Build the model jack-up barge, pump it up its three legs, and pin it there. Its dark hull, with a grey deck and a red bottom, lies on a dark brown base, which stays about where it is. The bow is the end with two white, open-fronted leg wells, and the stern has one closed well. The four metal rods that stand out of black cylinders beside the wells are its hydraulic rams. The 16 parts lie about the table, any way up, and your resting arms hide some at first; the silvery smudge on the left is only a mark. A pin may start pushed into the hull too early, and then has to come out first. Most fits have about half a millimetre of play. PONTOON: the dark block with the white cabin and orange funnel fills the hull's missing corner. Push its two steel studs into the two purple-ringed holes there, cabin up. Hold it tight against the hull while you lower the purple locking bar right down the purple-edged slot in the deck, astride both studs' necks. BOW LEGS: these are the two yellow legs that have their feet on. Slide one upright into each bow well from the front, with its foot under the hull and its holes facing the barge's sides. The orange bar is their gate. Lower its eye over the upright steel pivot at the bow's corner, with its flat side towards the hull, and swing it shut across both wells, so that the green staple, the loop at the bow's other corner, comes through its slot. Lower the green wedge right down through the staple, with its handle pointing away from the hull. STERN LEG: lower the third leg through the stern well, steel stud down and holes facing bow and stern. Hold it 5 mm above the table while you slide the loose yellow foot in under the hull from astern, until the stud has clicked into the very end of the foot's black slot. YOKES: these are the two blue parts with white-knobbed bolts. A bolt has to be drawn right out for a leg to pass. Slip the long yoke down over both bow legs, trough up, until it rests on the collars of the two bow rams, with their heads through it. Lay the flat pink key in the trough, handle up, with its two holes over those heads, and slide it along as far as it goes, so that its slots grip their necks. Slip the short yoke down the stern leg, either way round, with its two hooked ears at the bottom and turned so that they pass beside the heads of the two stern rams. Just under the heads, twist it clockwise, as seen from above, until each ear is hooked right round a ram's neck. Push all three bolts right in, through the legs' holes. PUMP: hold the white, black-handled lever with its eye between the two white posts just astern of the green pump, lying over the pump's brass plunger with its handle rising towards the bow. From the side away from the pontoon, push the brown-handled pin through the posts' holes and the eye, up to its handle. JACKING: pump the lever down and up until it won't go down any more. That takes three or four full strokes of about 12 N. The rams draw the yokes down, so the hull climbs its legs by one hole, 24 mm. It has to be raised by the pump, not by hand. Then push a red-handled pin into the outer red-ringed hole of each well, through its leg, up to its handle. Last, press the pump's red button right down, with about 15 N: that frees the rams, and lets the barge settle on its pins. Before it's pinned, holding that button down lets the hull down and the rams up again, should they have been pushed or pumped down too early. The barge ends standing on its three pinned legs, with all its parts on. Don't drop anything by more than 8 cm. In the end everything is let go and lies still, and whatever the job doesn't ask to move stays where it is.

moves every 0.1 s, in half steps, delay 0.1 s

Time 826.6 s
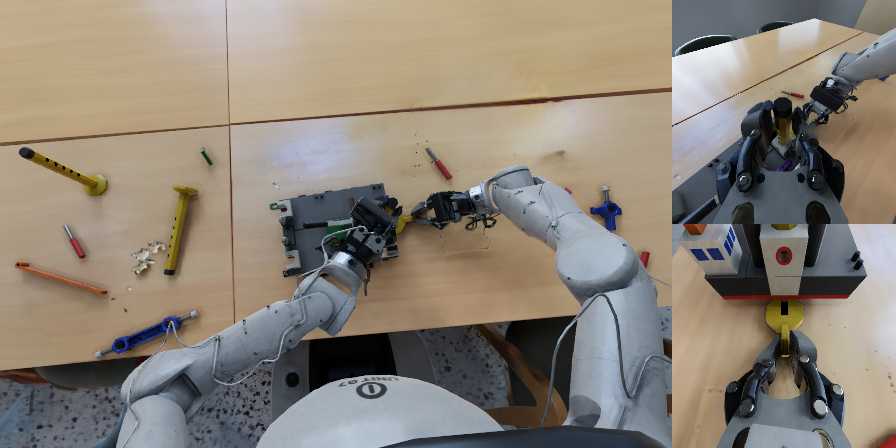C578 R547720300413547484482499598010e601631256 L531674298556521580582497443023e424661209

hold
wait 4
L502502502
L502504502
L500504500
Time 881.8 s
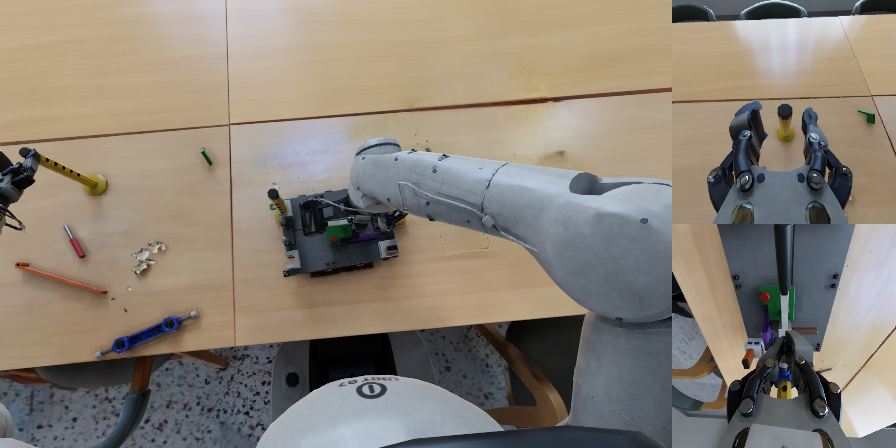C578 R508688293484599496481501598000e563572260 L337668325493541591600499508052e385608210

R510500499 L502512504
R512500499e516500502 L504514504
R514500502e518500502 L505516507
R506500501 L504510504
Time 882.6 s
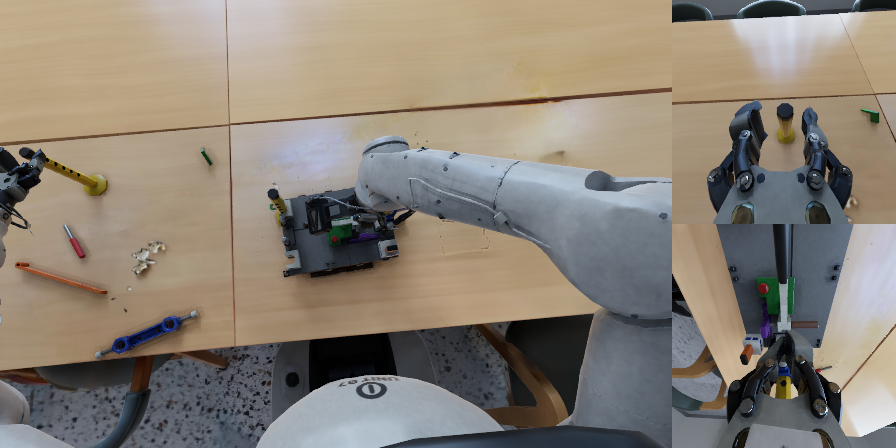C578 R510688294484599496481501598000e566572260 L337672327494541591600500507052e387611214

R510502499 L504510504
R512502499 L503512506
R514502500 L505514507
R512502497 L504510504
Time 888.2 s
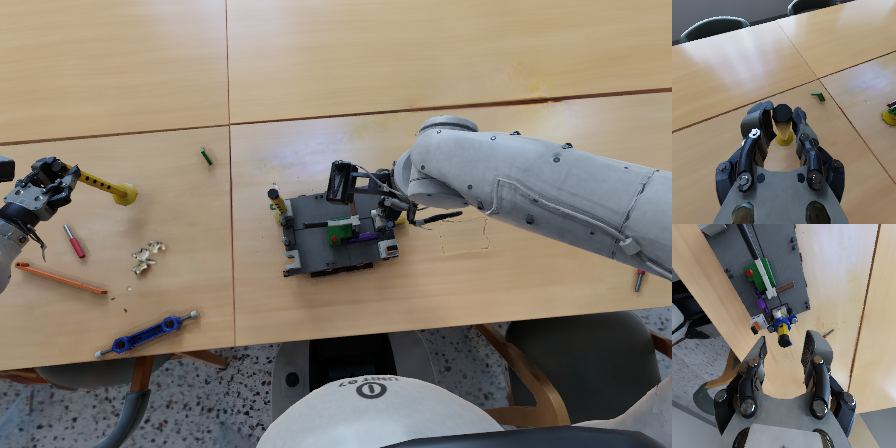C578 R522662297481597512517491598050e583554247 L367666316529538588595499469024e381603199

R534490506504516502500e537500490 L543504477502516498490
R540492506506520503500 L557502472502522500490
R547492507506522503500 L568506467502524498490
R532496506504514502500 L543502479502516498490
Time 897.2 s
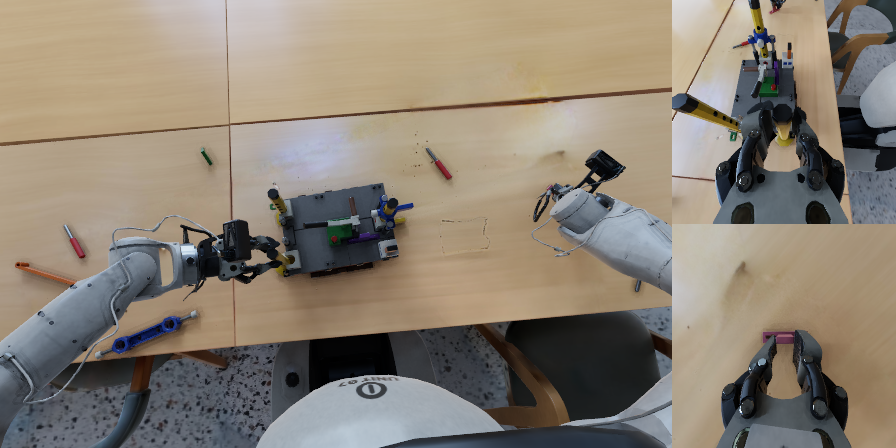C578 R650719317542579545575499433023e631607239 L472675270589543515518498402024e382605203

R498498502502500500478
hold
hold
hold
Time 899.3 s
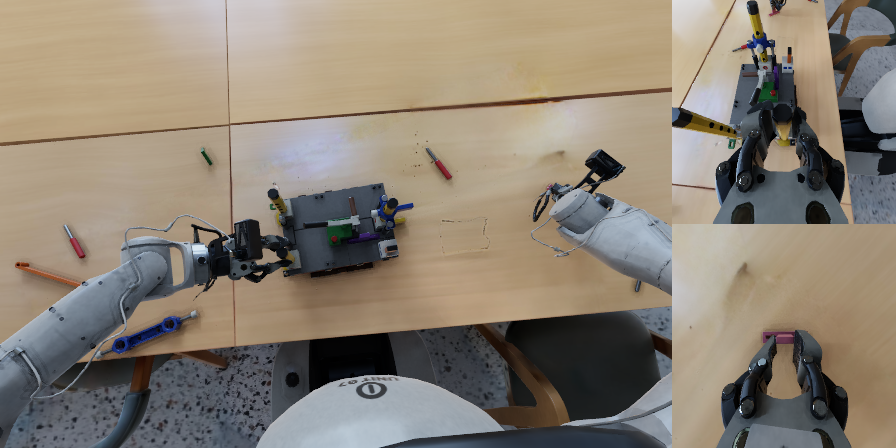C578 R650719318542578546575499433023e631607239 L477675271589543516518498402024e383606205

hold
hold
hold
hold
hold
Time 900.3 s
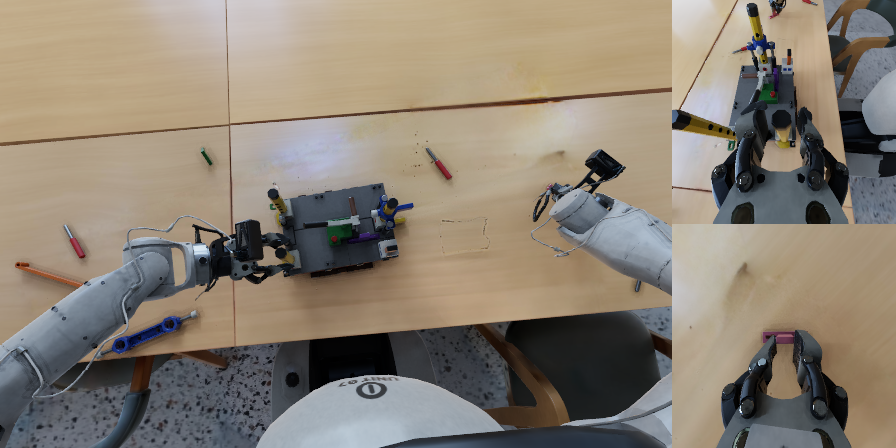C578 R650719318542578546575499433023e631607239 L477675271590542516518499402040e383606205

hold
L496502500
L496502500
L460480494
L423456487
L410476498506496505500
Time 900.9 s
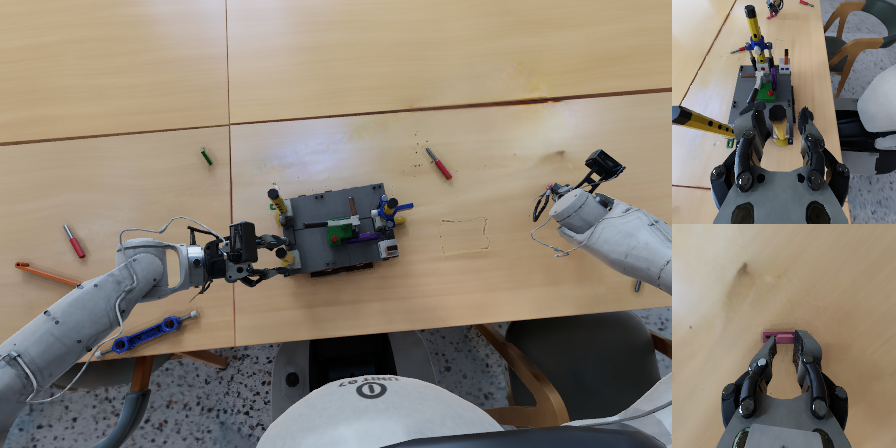C578 R650719318542578546575499433023e631607239 L473672269590541514517497401042e382605202

L421506503511496509500
L432522500511494511500
L432530498509494511500
L430536498511494511500
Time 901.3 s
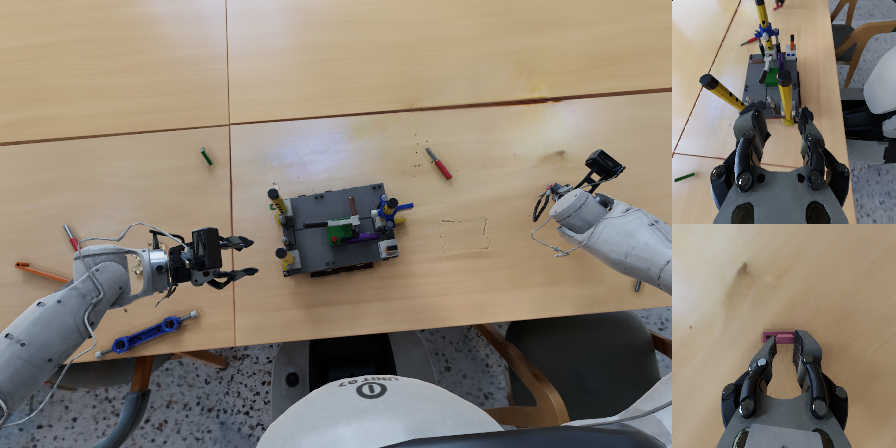C578 R650719318542578546575499433023e631607239 L458673269587545519519506402042e380602194

L428538500511494511500
L454524499505496507500
L452522499503496510500
L438528499504498517500
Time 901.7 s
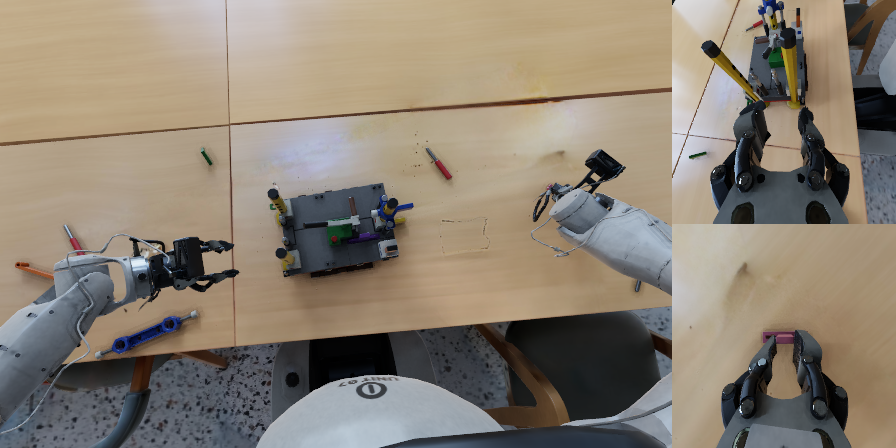C578 R650719318542578546575499433023e631607239 L448678269584549524520513403042e380601190

L424534500506498519500
L454520501503498510500
L452520499500498514500
L436524497500500522500
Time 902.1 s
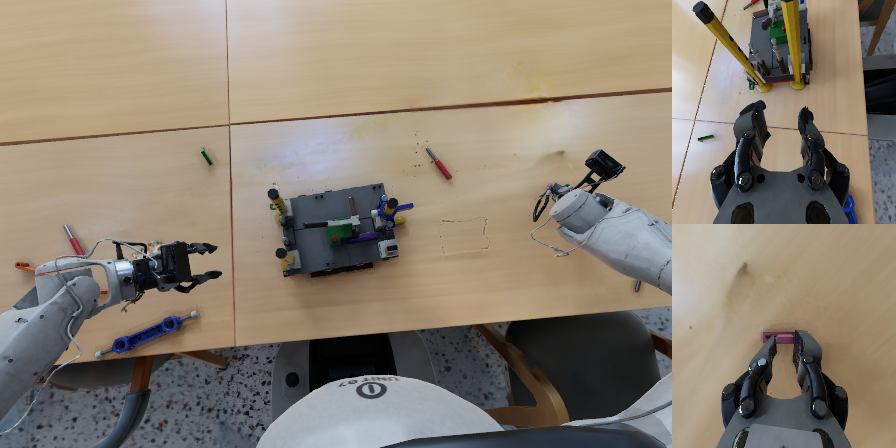C578 R650719318542578546575499433023e631607239 L437683268579556526519518403042e380601188

L422526499501500526500
L451512503502498516500
L452512501500498516500
L436520499500500522500
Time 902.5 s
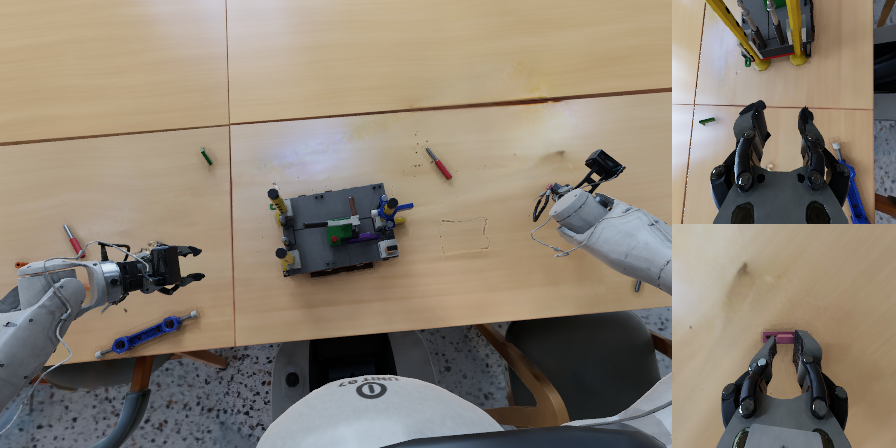C578 R650719318542578546575499433023e631607239 L426688268571566525515520403042e380600187

L421524501501500526500
L449512502500500516500
L450512500500500516500
L436520499502500522500
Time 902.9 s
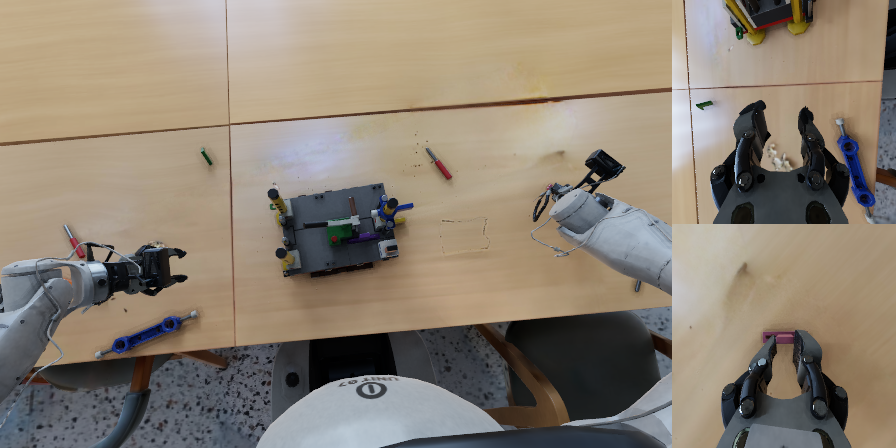C578 R650719318542578546575499433023e631607239 L415692267561575524511522403042e380600186

L424522498501500526500
L450512500500500516500
L450510500500498516500
L436516495502500522500
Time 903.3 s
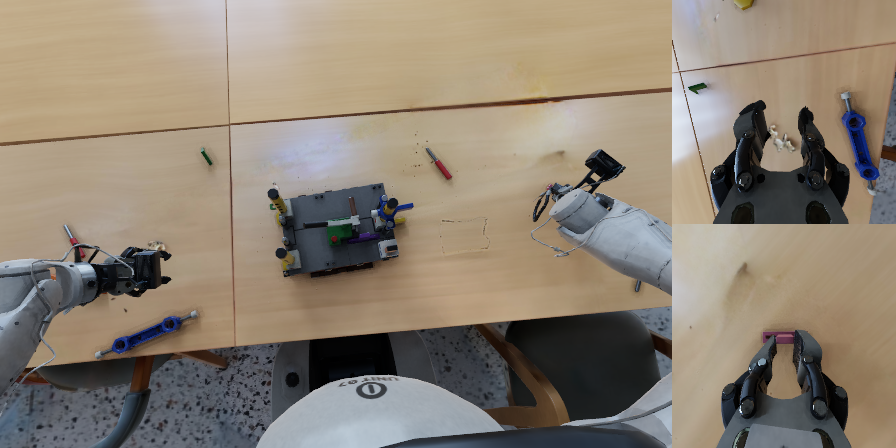C578 R650719318542578546575499433023e631607239 L404696267551583524507524403042e380599186

L422520493501500526500
L420518491497504524500
L423518487494506521500
L425518490494508521500
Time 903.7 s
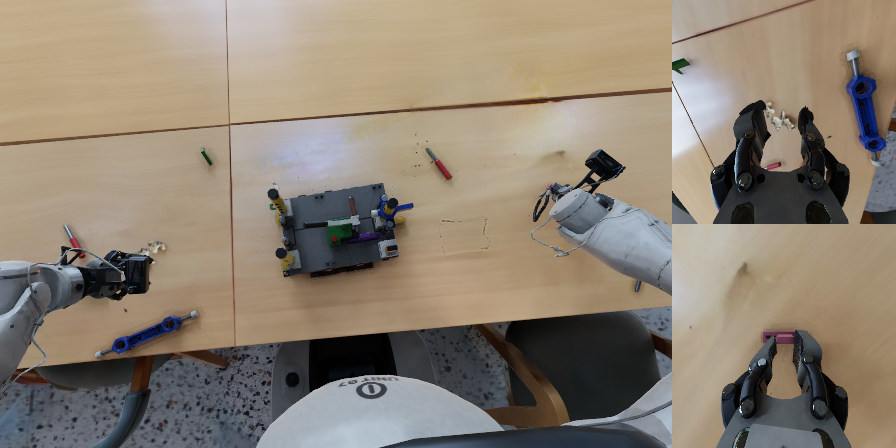C578 R650719318542578546575499433023e631607239 L389700265537590522500523403042e380599186

L425516486492510521500
L425514484492510521500
L425514484492510519500
L455508491495504511500
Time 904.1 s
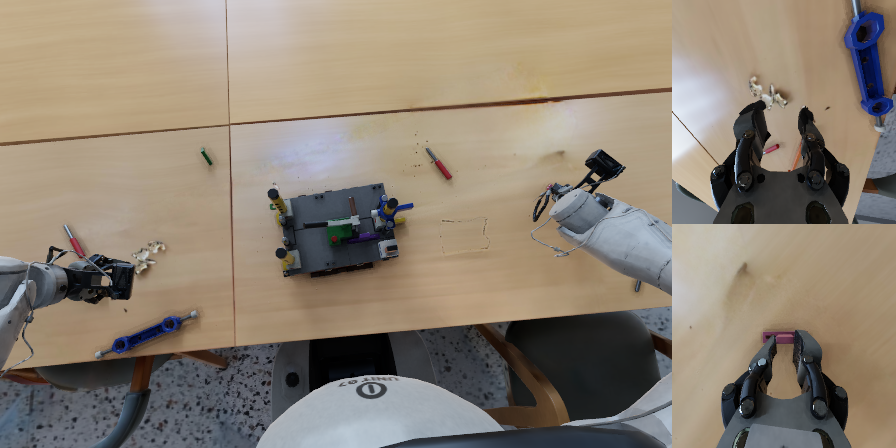C578 R650719318542578546575499433023e631607239 L375703261525596513489517402042e380600189

L455508491494504513500
L439512483492510517500
L432512480492510519500
L453508489497504512500
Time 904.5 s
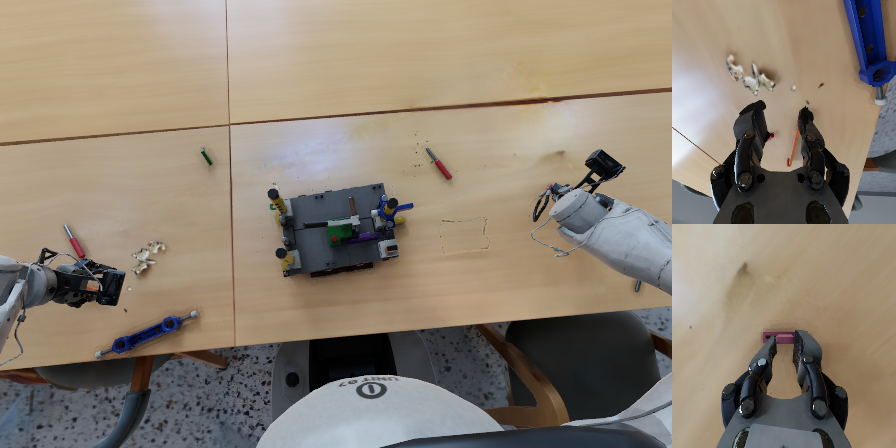C578 R650719318542578546575499433023e631607239 L364705258515599507481510402042e380601191

L463506492497504510500
L461506490495506511500
L465506492495504509500e502512502
L470504495497504508500e500512500
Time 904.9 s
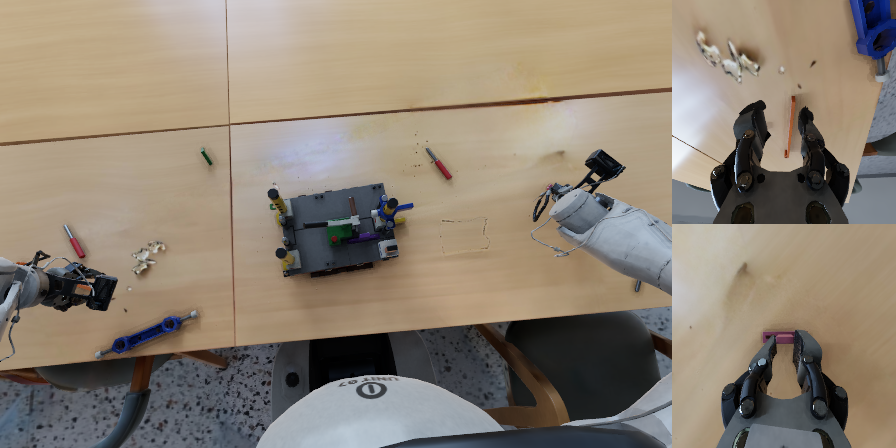C578 R650719318542578546575499433023e631607239 L356706256508600503477505403042e380602193

L477506491497502506500
L481506492497502506500
L482502496
L484502496500502504500
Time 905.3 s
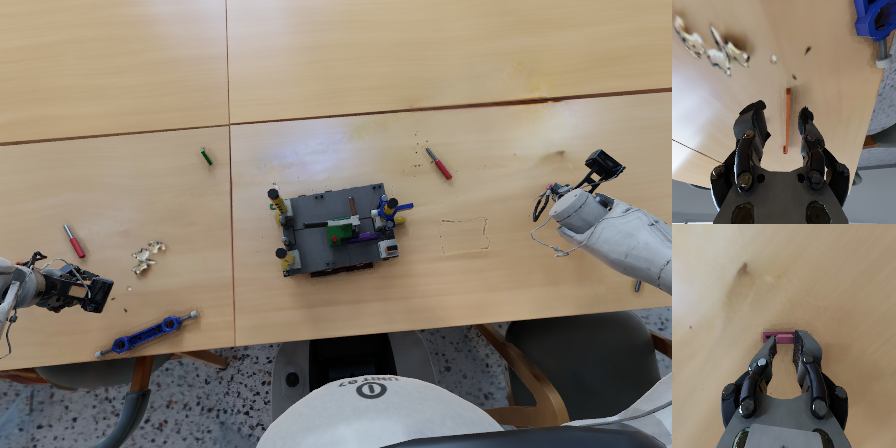C578 R650719318542578546575499433023e631607239 L352707255504600501475503403042e380603193

L484502496
L484504496498502504500
L485504494497502506500
L490502497
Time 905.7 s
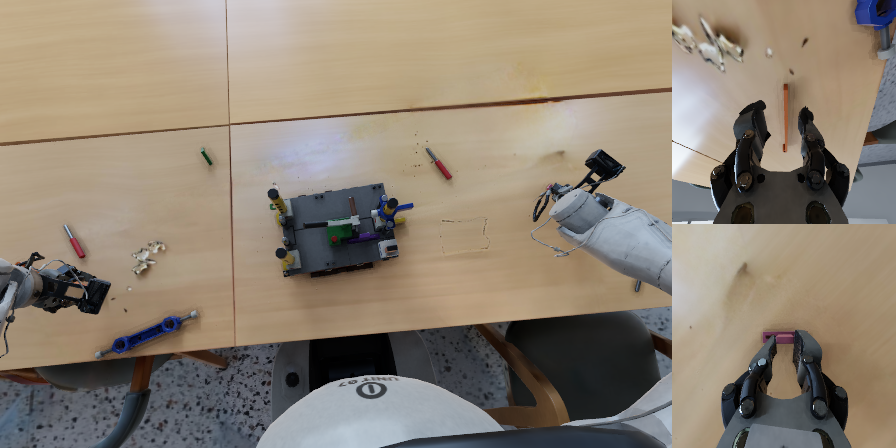C578 R650719318542578546575499433023e631607239 L350708255502600501473501404042e381604194

L494500497
L494500497
L494500497
L494500497
L494500497
L492500497
L494498497
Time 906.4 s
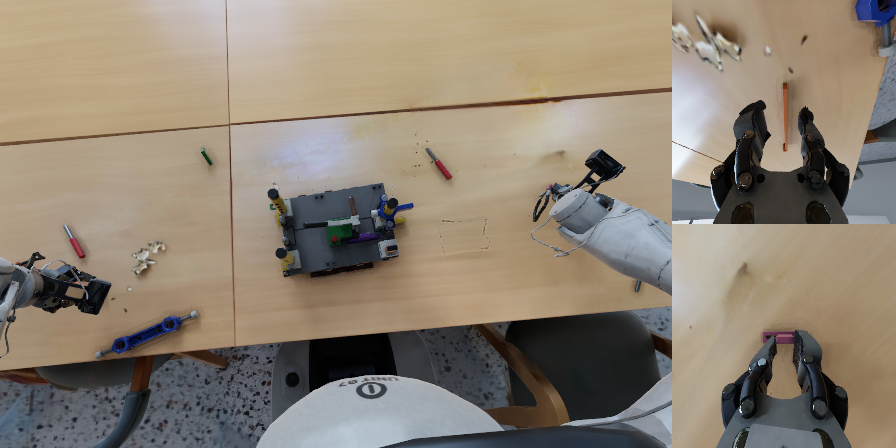C578 R650719318542578546575499433023e631607239 L349708254501600500473501404042e381604194

hold
hold
hold
L496526498
L496546496
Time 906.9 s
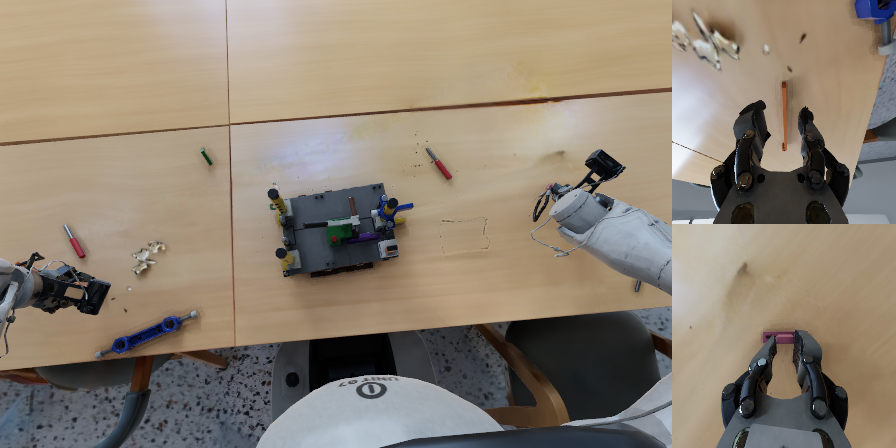C578 R650719318542578546575499433023e631607239 L348709254501600501473501404042e381604194

L501546494
L500536496
L500534498
L500530498
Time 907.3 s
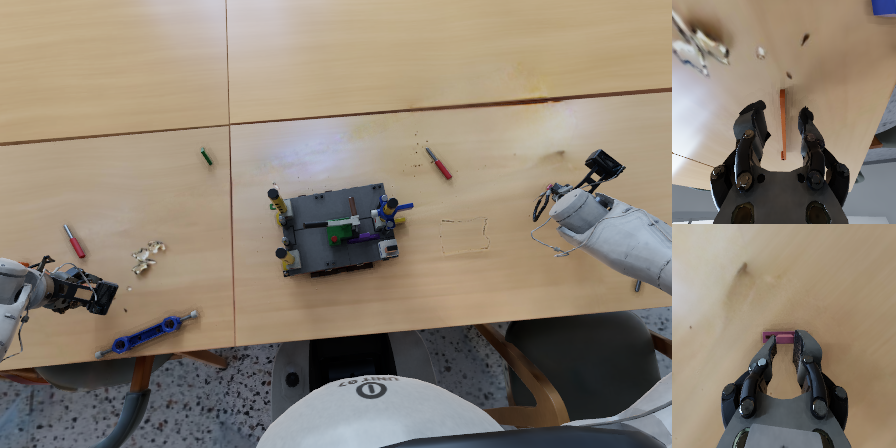C578 R650719318542578546575499433023e631607239 L348716254501600500473501404042e381607198

L500526498
L500514500
L500512498
L500512500
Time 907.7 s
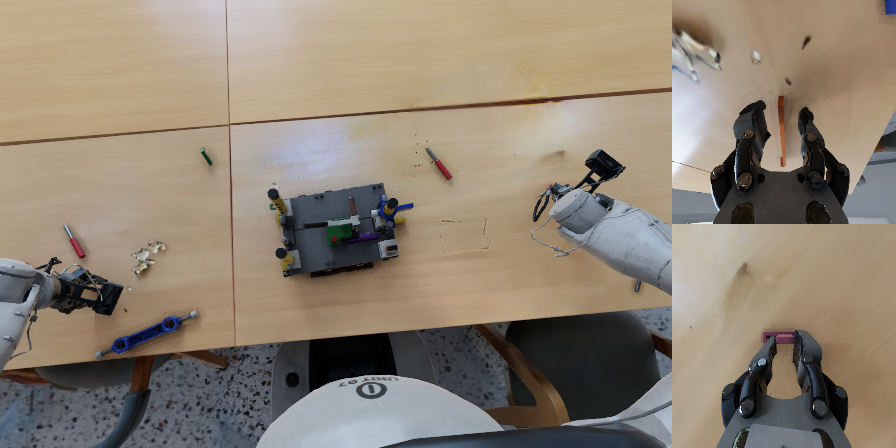C578 R650719318542578546575499433023e631607239 L348720253501600500473500404042e382609200

L502516500
L502514502
L502514500
L500514500
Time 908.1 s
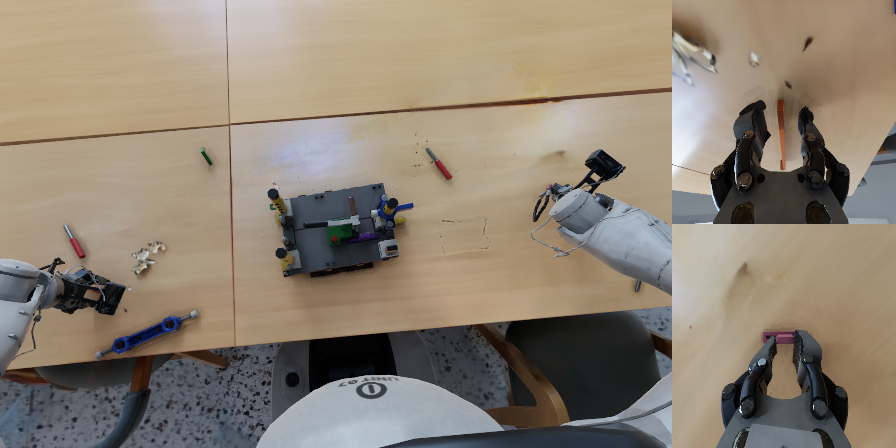C578 R650719318542578546575499433023e631607239 L348723253501600500473500404042e382610201

L500510500
L500504502500500500460
L502502502500500500460
L502502502500500500472
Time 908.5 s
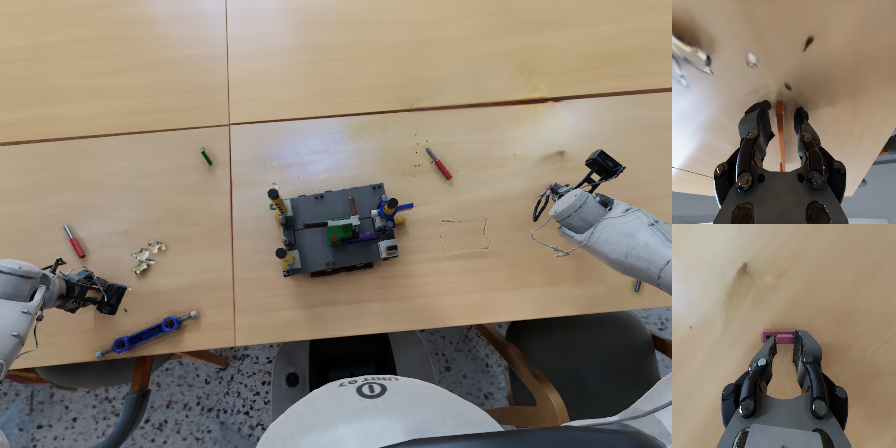C578 R650719318542578546575499433023e631607239 L348724253501600500473500404019e383611201

L502502502500500500492
L502502502500500500493
L502502500500500500493
L502502500500500500493
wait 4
L506458505
L507414507
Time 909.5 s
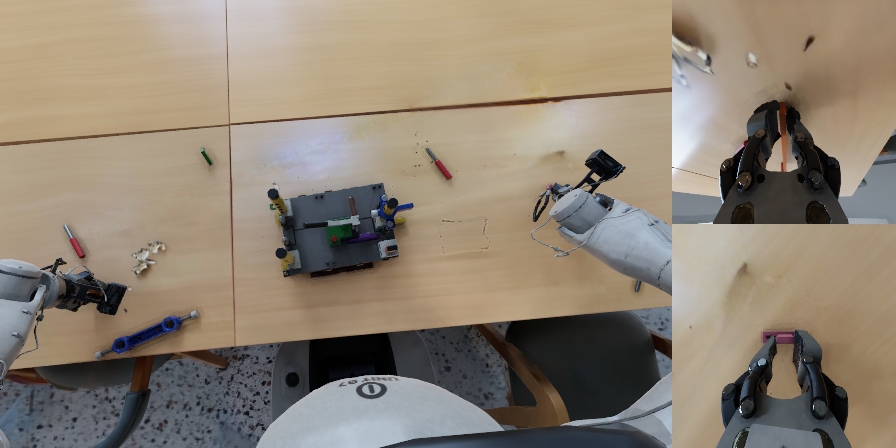C578 R650719318542578546575499433023e631607239 L348723253501600499473499404008e382610200

L508424519510484499493
L515462526516470498493
L522486523514468500493
L522490521514466500493
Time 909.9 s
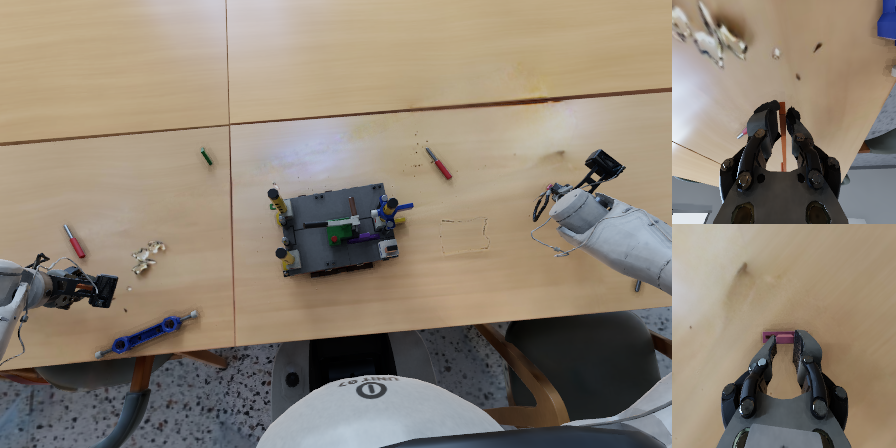C578 R650719318542578546575499433023e631607239 L351712256501600506487506401008e381605194

L524492521514466500493
L522492521514466500493
L524492521514468500493
L522492521514468500493
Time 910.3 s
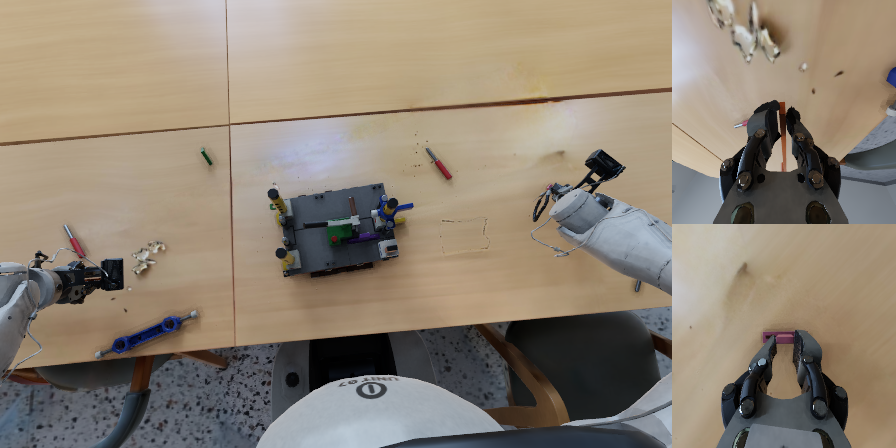C578 R650719318542578546575499433023e631607239 L356711261498599516513516402008e380603190

L524492523514466500493
L524492523514466500493
L524492523514466500493
L522492521514466502493
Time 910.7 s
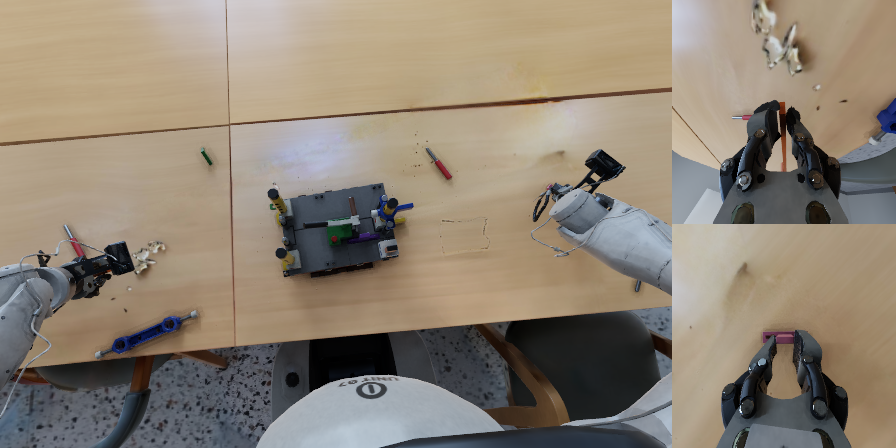C578 R650719318542578546575499433023e631607239 L361709265493597525537526411008e380602187

L524490521516466502493
L524488521516466500493
L524488519514468498493
L526486521514468498493
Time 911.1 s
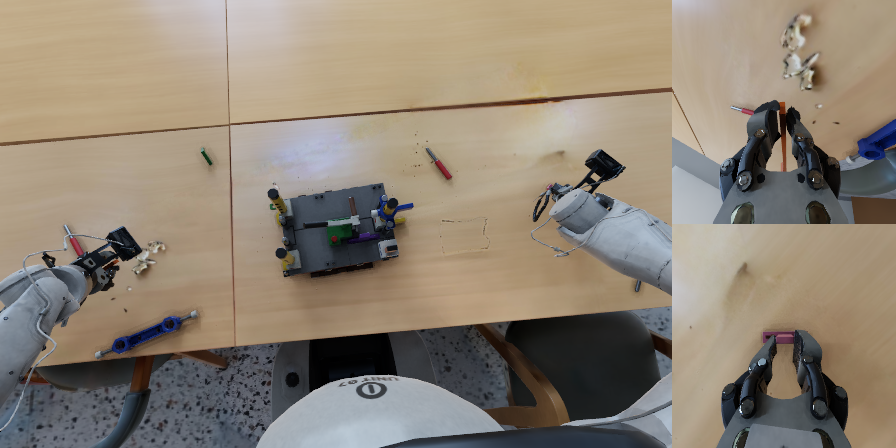C578 R650719318542578546575499433023e631607239 L365708270485593533558535427008e380601186

L539478529509474491493
L555470534504482484493
L557462547506486481493
L535474532505492489493
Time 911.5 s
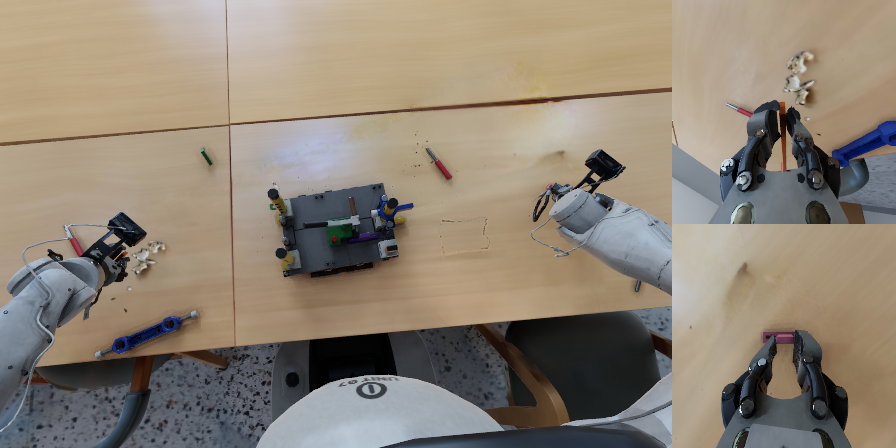C578 R650719318542578546575499433023e631607239 L374704274487593534573533440008e380601187

L544462535506488485493
L572448544505480474493
L579444553507482475493
L566458544506486479493
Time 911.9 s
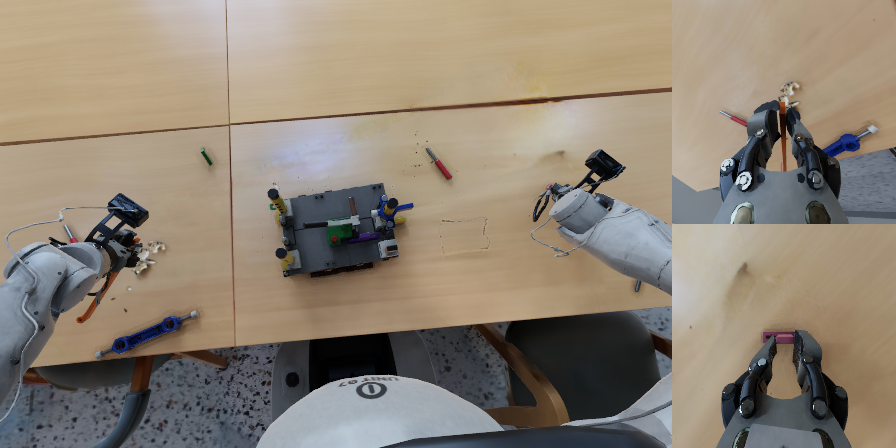C578 R650719318542578546575499433023e631607239 L386696281496593536583522450008e380601189

L558466537506486481493
L560474537502480482493
L566480538500476482493
L547488527501486490493
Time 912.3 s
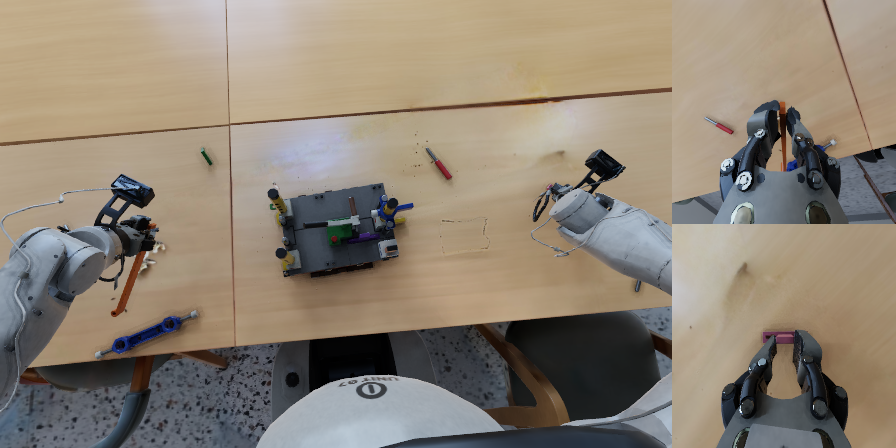C578 R650719318542578546575499433023e631607239 L398691288504593537592511463008e380603193

L534494520494482495493e505524525
L534500518489470495493e508532537
L550506522487466492493
L546508519487466494493
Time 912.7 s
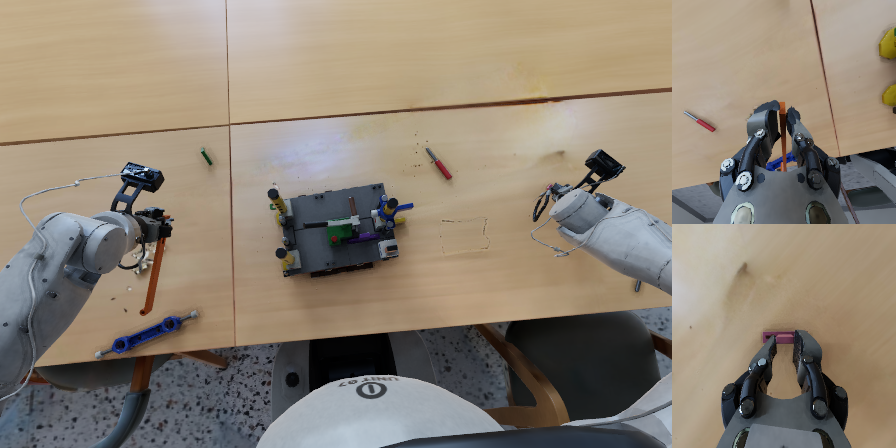C578 R650719318542578546575499433023e631607239 L406690292502595533598505479008e382607200

L548508523489468495493
L548510523489466495493
L548514523487466492493
L548514523487466492493
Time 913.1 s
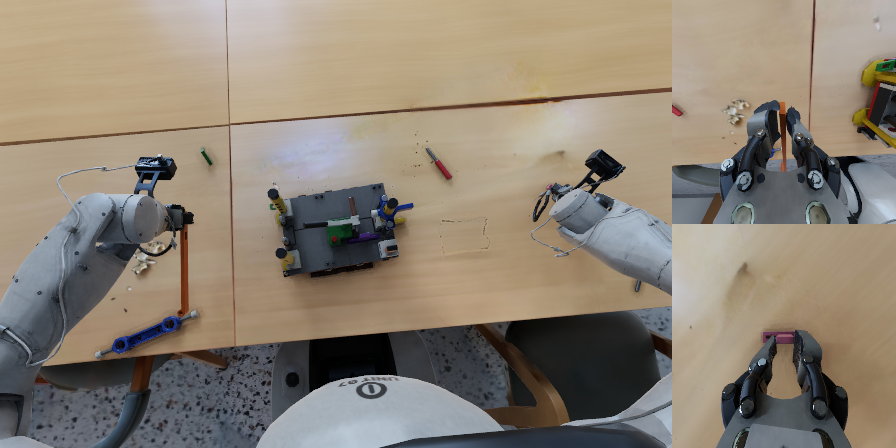C578 R650719318542578546575499433023e631607239 L415693295499597523600500504008e386613211

L546516523487466494493
L548516521487466494493
L546516521487466494493
L546516521487464494493
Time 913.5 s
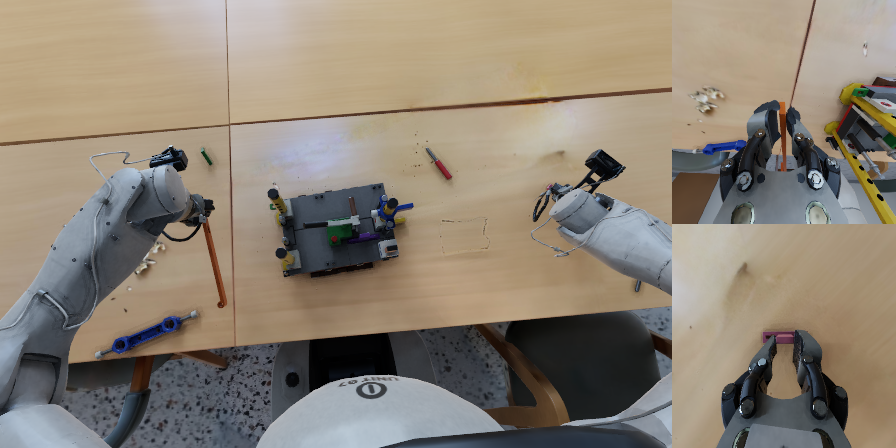C578 R650719318542578546575499433023e631607239 L425697299498599512596498530008e393618222

L546518521487464494493
L546518521487466494493
L526508515494480497493
L520508518498494498493
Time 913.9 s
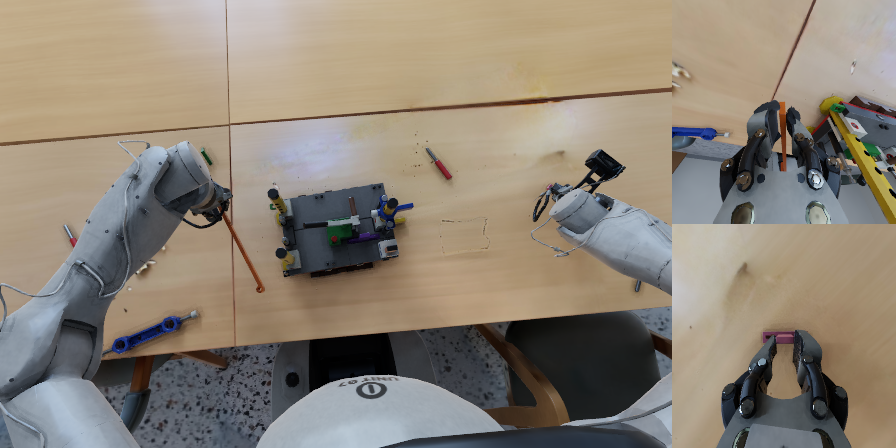C578 R650719318542578546575499433023e631607239 L433701302499600502586499551008e400622231

L520512520
L524512521500498500493
L518510518e518494520
L512508515e514490518
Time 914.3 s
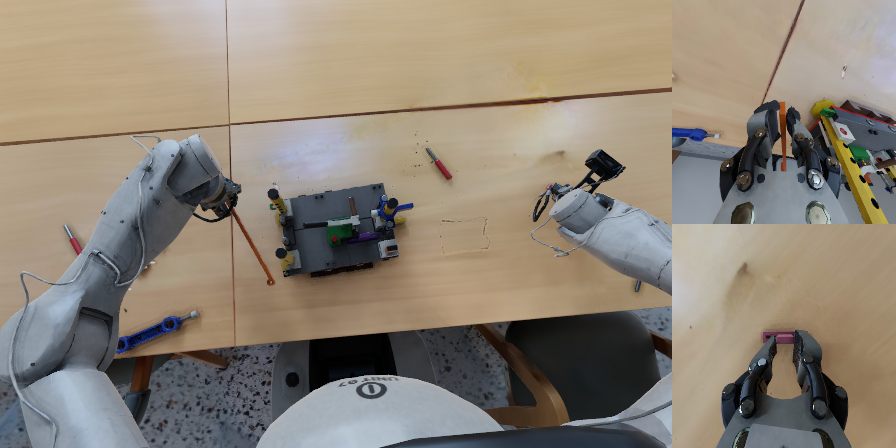C578 R650719318542578546575499433023e631607239 L437703305500600502585499553008e404623234

L507504513
L509504511500498500493
L511504509
L509504509
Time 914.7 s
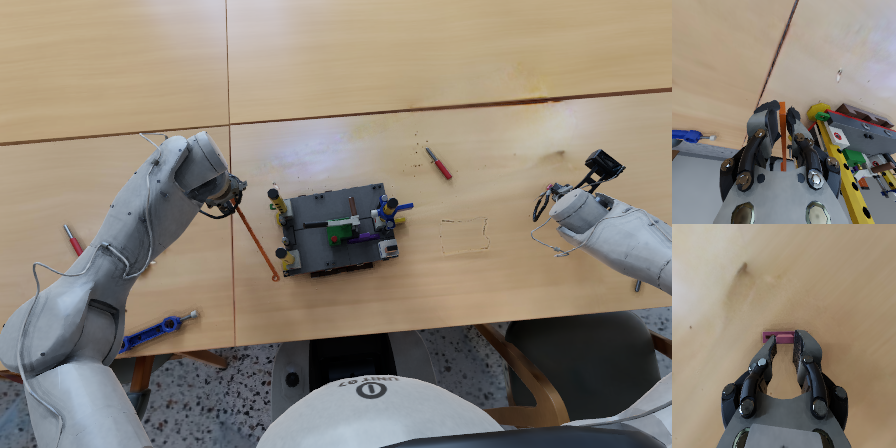C578 R650719318542578546575499433023e631607239 L439705307500600501584500554008e407623237

L509504509
L507504507
L506502505
hold
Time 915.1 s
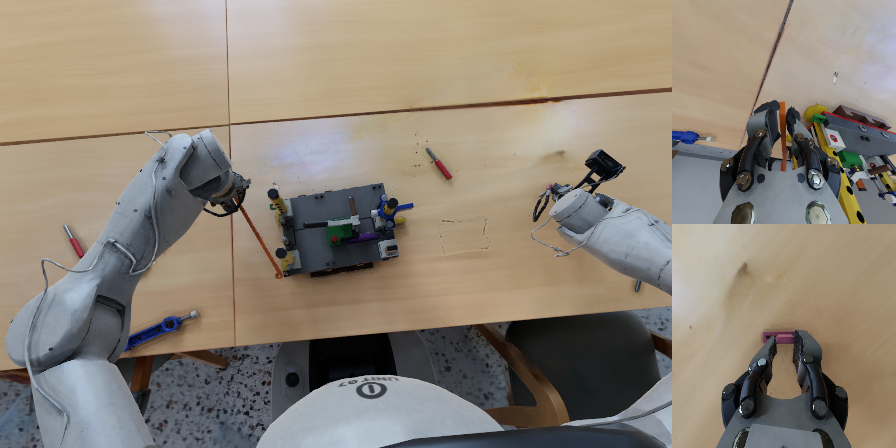C578 R650719318542578546575499433023e631607239 L440705309500600501584500554008e408623238

hold
hold
L506500505
L507502507
L509502509
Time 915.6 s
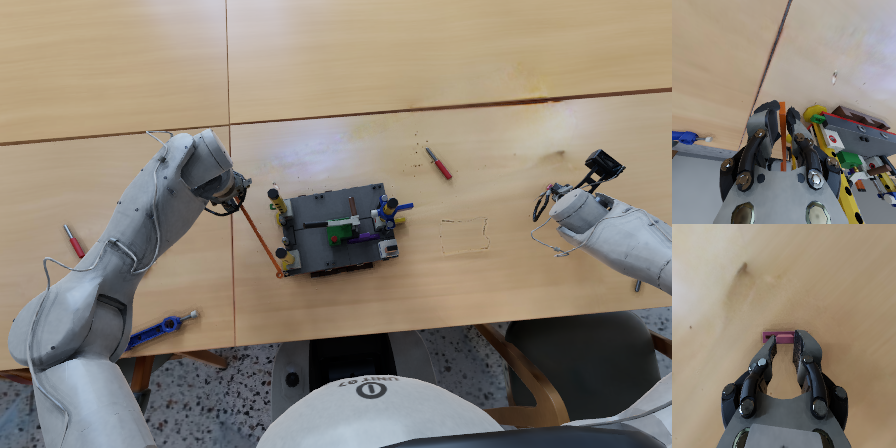C578 R650719318542578546575499433023e631607239 L441706309500600501584499554008e409623238

L509502511
L505500509
L504502504
L502502504
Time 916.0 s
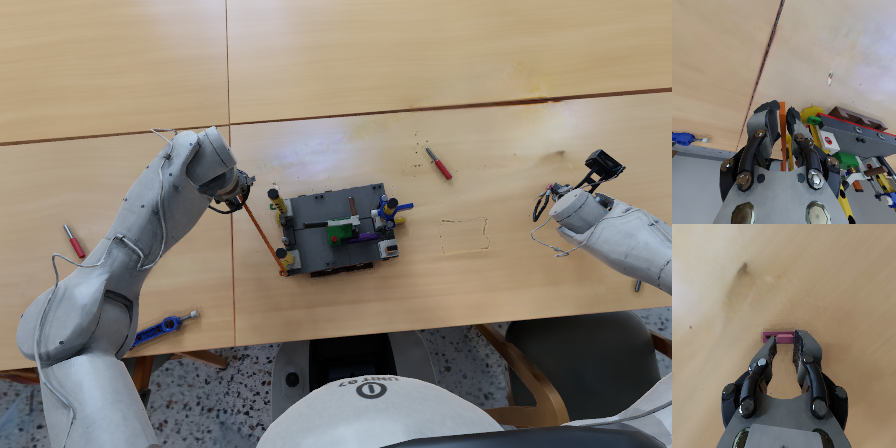C578 R650719318542578546575499433023e631607239 L442706310500600501584499554008e411624239

L504504504
L502506504
L502504502
hold
